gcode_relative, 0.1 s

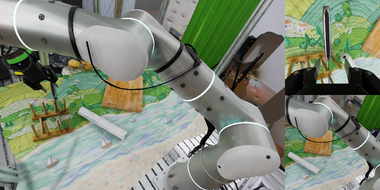R 642 349 139, -14 -39 -91, -9 -91 41, 50. Camera 33 411 730, 48 -53 -70, -55 -80 23

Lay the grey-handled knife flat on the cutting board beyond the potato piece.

G91 G1 X-0.1 Y0.3 Z-4.1 A0.0 B0.0 C0.0 S50.1
